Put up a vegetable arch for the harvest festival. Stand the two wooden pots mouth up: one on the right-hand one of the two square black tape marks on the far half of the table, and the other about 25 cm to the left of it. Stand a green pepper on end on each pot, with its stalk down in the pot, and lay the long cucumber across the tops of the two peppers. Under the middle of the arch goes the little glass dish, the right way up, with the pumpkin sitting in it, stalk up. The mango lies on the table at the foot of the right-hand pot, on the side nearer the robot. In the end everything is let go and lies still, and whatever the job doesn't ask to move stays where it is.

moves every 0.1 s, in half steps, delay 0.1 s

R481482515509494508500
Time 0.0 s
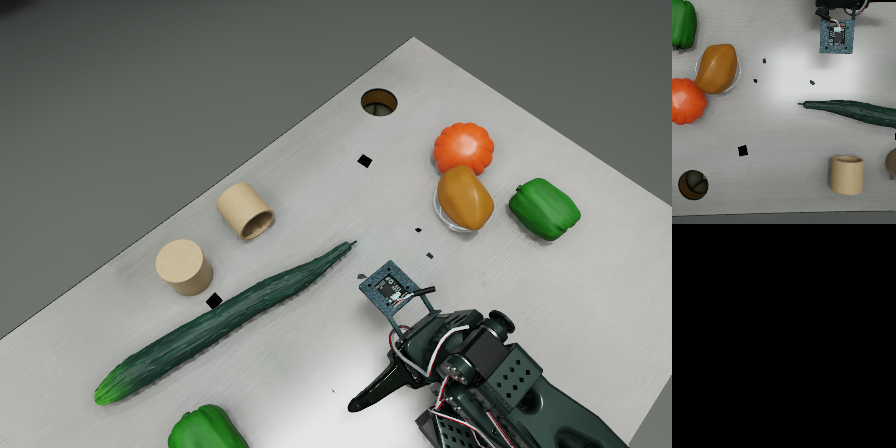C563 R526631274479595522580504560115

R459462533519488518500
R441450543525486523500
R434450545525484523500
R435456541524486522500
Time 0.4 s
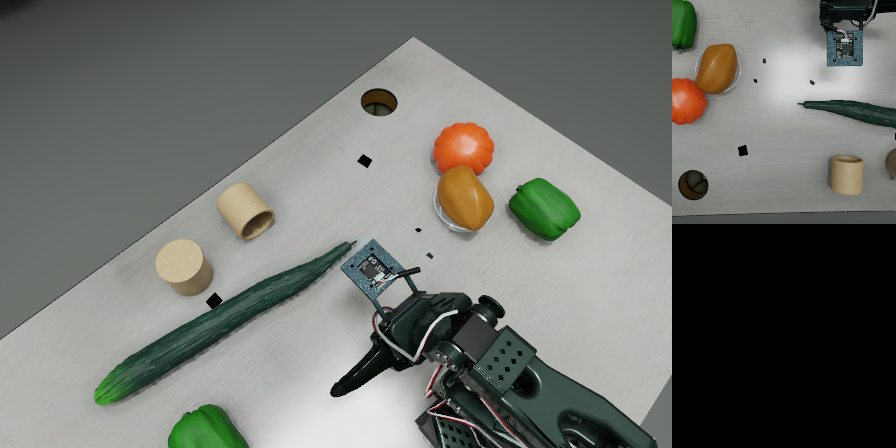C563 R517624282466588533575505566115

R439462536521488519500
R450470530518490516500
R445472531519490518495
R438472532519488518495
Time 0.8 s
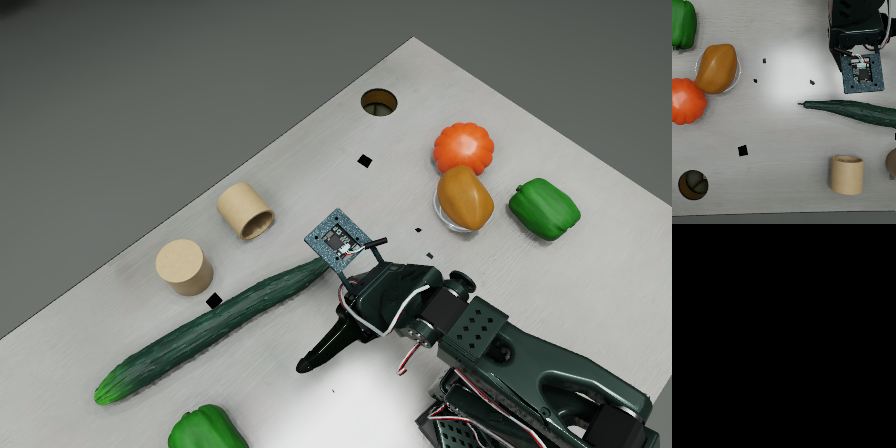C563 R505618289453578540570506571114

R444476528518490516493
R443480526519490518493
R433480528521488519493
R443482524518490516493
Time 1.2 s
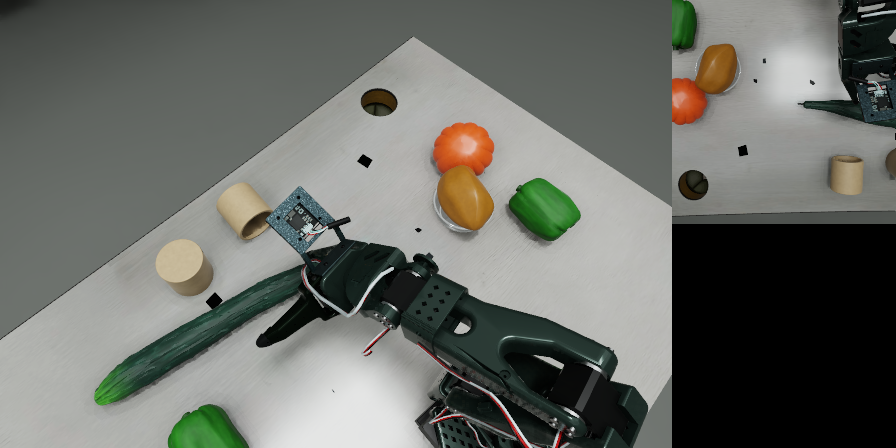C563 R493614294441567545564505577105

R443488521516490518493
R431492521519490520493
R444492516516490518493
R450496513516492518493
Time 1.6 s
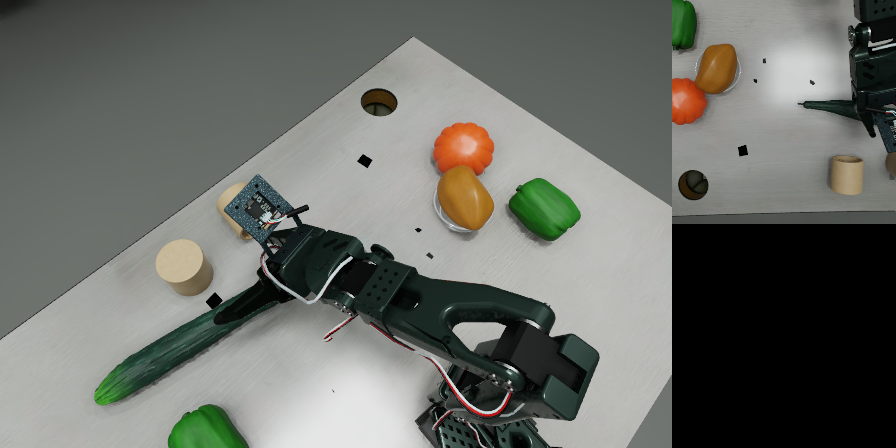C563 R482614298431554548559504581096

R447500511516490518493
R452502508515492516493
R468496506510494512493
R475500504509494508493
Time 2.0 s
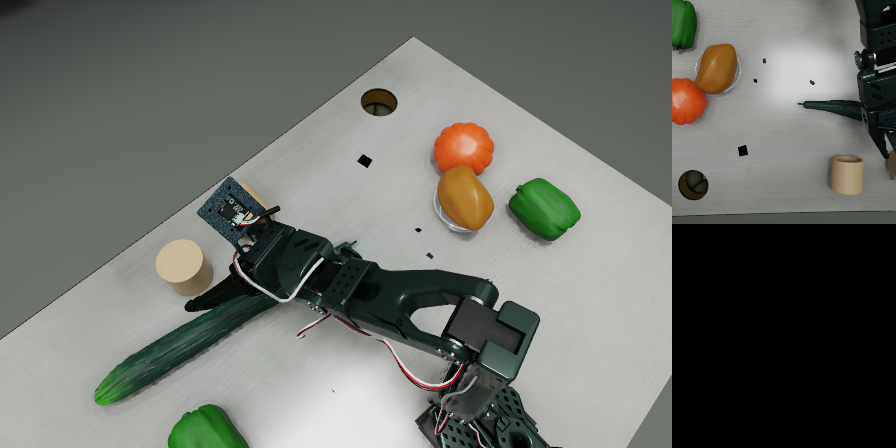C563 R474615300424544548555503583086

R473502502510494509494
R476504502507496510500
R480500501507496510500
R483500501507496507500
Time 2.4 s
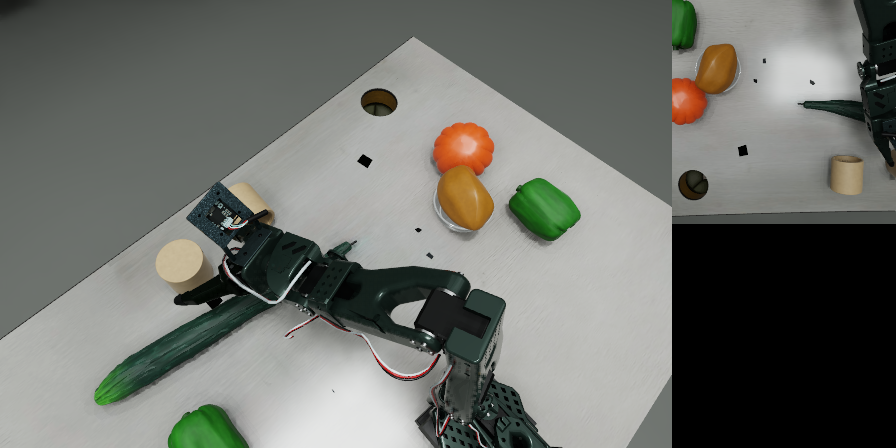C563 R470617301421538548553502585081

R482500499507496507500
R480500501506496508500
R483500501506496508500
R489496500506498505500
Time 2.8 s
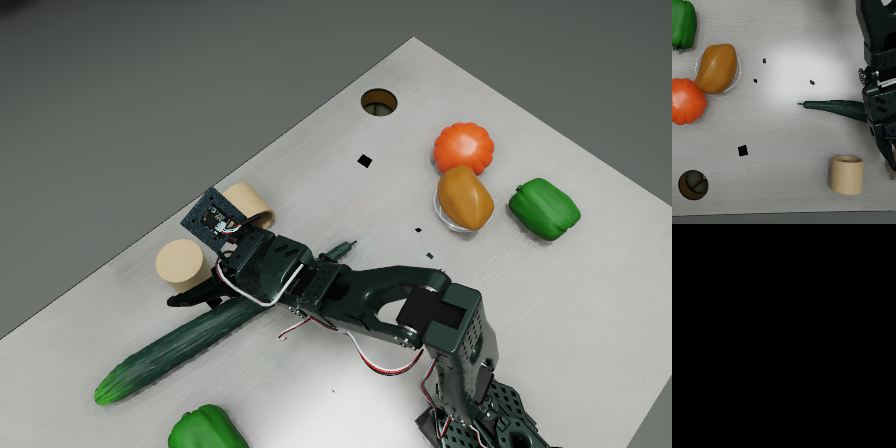C563 R467618301419534548552502586081

R492494500504498504500
R494492500
R496494499
R496492499
